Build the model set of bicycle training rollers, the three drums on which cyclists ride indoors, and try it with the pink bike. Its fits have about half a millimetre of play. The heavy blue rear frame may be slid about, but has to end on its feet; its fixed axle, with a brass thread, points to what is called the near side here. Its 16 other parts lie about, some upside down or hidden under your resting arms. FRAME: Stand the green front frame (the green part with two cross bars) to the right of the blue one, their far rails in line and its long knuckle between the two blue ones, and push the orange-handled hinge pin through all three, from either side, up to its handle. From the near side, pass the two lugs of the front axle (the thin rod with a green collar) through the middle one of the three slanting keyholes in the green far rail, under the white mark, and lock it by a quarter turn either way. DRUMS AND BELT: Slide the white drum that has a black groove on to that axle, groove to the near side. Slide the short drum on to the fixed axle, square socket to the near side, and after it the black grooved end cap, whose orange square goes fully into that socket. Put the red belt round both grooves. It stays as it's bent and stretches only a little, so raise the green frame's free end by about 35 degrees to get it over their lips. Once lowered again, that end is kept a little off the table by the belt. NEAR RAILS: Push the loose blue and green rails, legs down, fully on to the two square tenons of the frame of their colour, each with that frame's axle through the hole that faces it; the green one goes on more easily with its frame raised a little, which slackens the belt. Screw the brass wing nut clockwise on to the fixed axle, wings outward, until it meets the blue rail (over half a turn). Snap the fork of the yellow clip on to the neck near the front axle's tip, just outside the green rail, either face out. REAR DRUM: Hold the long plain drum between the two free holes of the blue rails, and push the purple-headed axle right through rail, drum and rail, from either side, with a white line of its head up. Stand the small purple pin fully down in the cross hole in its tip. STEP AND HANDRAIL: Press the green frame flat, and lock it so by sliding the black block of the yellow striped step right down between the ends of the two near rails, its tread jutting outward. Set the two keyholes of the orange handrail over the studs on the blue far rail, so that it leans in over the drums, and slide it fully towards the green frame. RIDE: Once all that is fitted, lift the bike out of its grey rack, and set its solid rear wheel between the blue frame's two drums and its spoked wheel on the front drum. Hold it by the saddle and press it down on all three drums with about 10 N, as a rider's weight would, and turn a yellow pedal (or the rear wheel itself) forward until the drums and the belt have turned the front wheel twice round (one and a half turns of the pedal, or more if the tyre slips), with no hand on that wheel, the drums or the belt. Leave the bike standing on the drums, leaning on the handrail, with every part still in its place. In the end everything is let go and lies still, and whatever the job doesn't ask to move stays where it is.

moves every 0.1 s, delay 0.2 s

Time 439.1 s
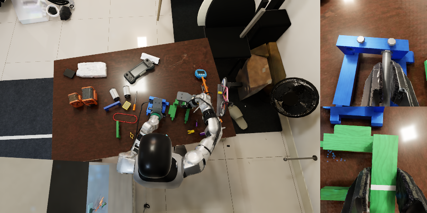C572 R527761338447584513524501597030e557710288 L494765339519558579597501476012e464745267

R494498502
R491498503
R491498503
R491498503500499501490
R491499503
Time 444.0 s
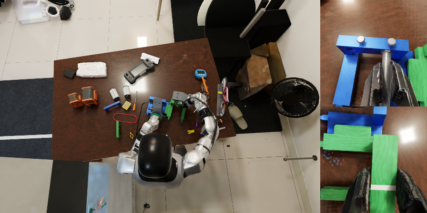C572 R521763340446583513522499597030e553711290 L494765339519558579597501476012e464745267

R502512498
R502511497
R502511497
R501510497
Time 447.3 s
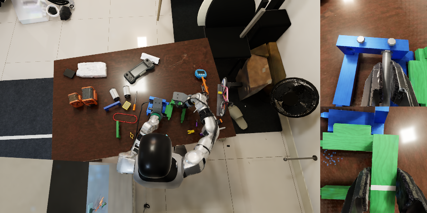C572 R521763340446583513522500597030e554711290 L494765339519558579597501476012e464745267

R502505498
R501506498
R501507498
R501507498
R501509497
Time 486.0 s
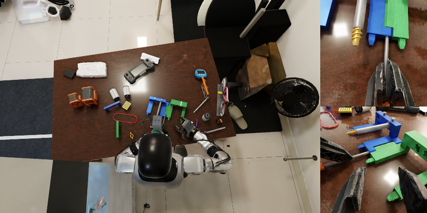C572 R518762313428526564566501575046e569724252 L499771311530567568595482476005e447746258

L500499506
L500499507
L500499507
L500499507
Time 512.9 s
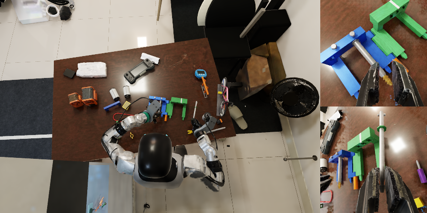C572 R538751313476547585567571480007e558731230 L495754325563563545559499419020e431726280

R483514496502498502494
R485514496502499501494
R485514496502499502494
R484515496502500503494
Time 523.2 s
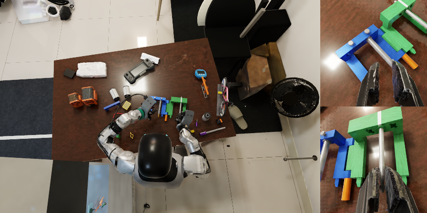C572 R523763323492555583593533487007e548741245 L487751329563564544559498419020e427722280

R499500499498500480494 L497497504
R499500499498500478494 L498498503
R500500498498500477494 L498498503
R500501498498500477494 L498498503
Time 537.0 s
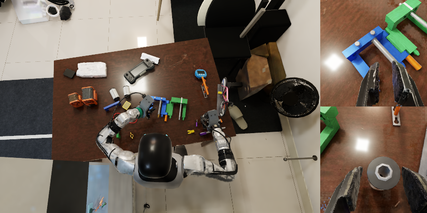C572 R563763322483558580598501521042e572719242 L486750331563563545559499419020e427721280

R499500500500500500461
R499500500500500500461
R499500500500500500461
hold
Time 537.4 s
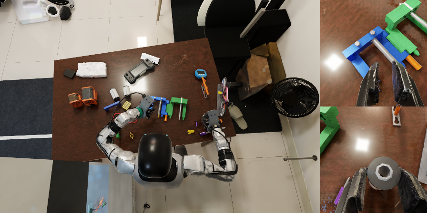C572 R563763322483558579598501521040e572718242 L486750331563563545559499419020e427721280

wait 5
R500491500 L505499498501500499537
R500481500 L509497497502500497536
R498472502500499502490 L512495496503500496523
R495468504500499505490 L513493496503501495506
R486473506497497510490 L513492496503501494500
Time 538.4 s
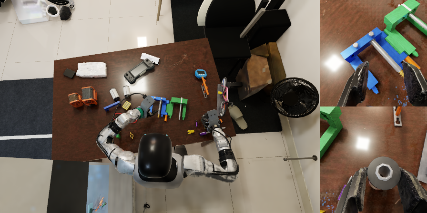C572 R562759321482559578598501522040e573716243 L488750330564561546559499420055e427722280

R480478506494496515490 L513493496503501494500
R475484507492495518490 L513493496503500494500
R475489507492495519490 L513493497504500495500
R475493507491495519490 L513493496504500495500
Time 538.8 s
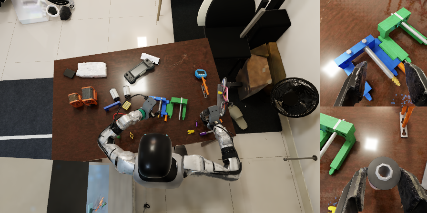C572 R557752323472560575596514525040e574713245 L491748329567556548559498419056e428724279

R475496505490494519490 L513493496504501495500
R475496504490494519490 L512494496504501495500
R475495505490494519490 L512494497504500495500
R474495505490495519490 L513495496503500495500
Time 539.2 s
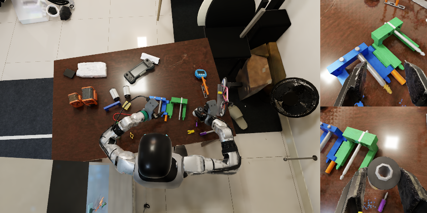C572 R547748326451557566587539531040e574713253 L496745328571549550558498419056e429726279

R474495505490495520490 L513495495503501496500
R474495505490494520490 L513495495503501496500
R475493506490494520490 L513495495504501496500
R475493505490494519490 L513496494503501495500
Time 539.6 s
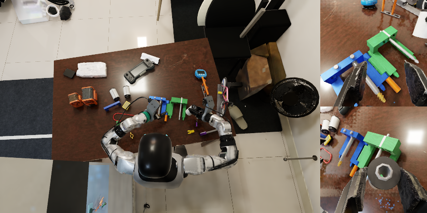C572 R538746328436552557575558531040e573716259 L500743327574544552558498419056e431728278

R474493505490494519490 L513496494503501495500
R476492506491495518490 L512496495503501495500
R480492505492496516490 L511496495503501496500
R484492504494496514490 L509497496503501497500
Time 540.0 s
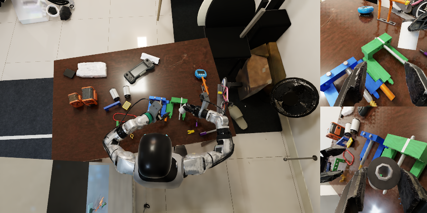C572 R529745330422542546558577529040e569718267 L504742326576538553558498418056e432730278

R490493503497497509490 L507498496
R491494504498498507490 L506499496
R492494504498498506490 L505499496501501499500
R490493504498498507490 L506499496
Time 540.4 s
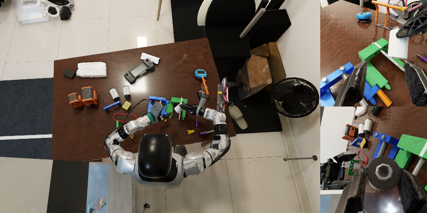C572 R523744331415533540545586524040e566719272 L506740325577534554557498418056e434731278

R491493504498498507490 L506499496501501498500
R491493504498498507490 L506499496
R491493504499498507490 L506498496501501498500
R494494503499498505490 L505499496
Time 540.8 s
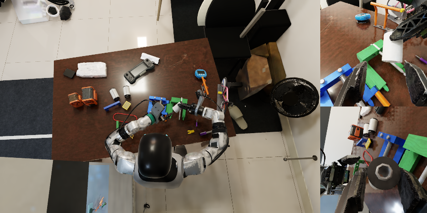C572 R520743332411528537537590522040e565720274 L508740325578532554557498418056e434732278

R496494503500499503490 L504499496
R498494503 L503500497
R498494502 L503501497
R498494503 L502501497
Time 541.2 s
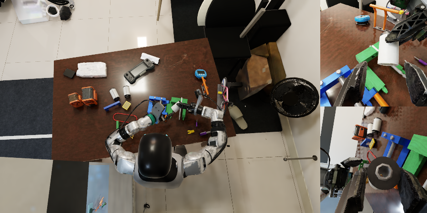C572 R519743332410526536534592521040e564720276 L508739324578531554557498418056e435732278

R498494503 L502501497
R498494502 L502501497
R498493502 L502501497
R498493502 L502501497
R498493502 L502501497
R498493503 L502501497
R498493503 L502501497
R498493503 L502501497
R498493503 L502501497
R498493503 L501500498
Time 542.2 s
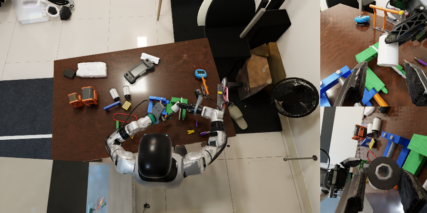C572 R519743332410526536534592521040e563720276 L508739324578531554557498418056e435732278

R498493503
R498493502
R498495501
R498496501
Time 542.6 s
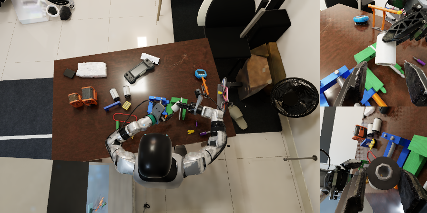C572 R519743333410526536534591521040e563720276 L509740324579531553556498418056e435732277

R499496501
R499496501
R499496501
R499496501
R499496501
R499496501
R499496501
R499496501
R499497501
R500498501
hold
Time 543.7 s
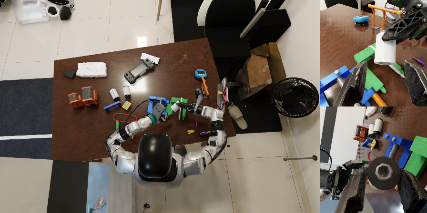C572 R519742333410524536533592522040e563720276 L509740324579531553556498417056e435732277

hold
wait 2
L506503504
L511506508
L514509511
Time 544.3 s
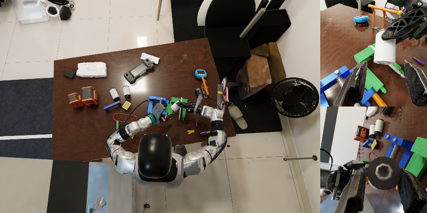C572 R519741333410524536533592522040e563720276 L509739324579531553557498418056e436733278

L513508510500499501500
L509506507
L508505506
L508503506
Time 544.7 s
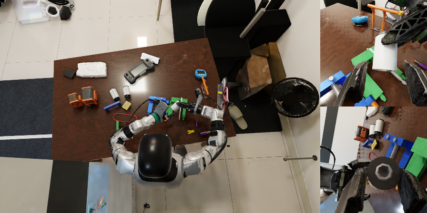C572 R519741333410524536533592522040e563720276 L514742327579531553557497418056e440734280

L509502505
L505502503
L505502503
L507501504
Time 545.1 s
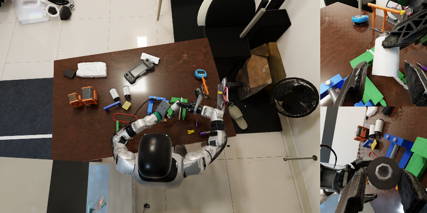C572 R519741333410524536533592522040e563720276 L515743328578532554558497418056e442734281

L506500503
L506500503
L506500503
L505500503
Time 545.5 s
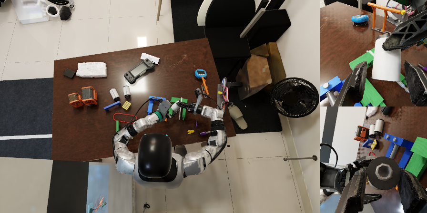C572 R519741333410524536533592522040e563719276 L517744330578532554558498418056e444734282

L503499500
L502499500
L503498499
L503498499
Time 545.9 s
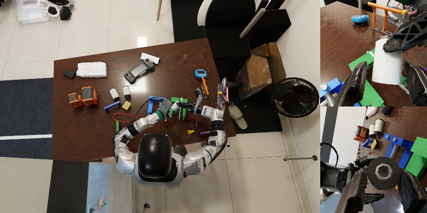C572 R519741333410524536533592522040e563719276 L518744330578532554558498418056e444734282

L503498499
L503498499
L503498499
L502499500
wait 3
L500500500500500499460
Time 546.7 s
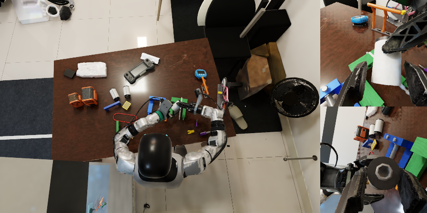C572 R519741333410524536533592522040e563719276 L518744330578532554557498418056e444734282

L500500500500500499460
L500500500500500500460
L500500500500500500462
L500500500500500500462
